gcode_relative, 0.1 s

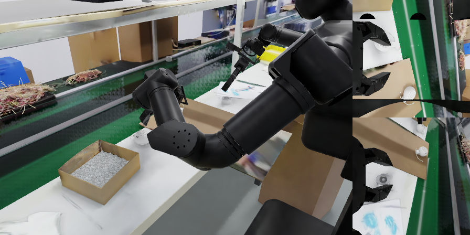R 494 -312 79, 32 47 -83, 37 -86 -35, 63. L 552 157 83, 53 -15 -83, -24 -97 2, 87. Camera -88 802 610, 55 -67 -49, -78 -63 0

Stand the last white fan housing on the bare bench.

T1 G91 G1 X-23.0 Y-4.8 Z0.7 A4.5 B2.9 C1.8 S54.8
T2 G91 G1 X5.2 Y-16.1 Z-1.9 A-0.3 B-1.1 C-3.6 S94.3
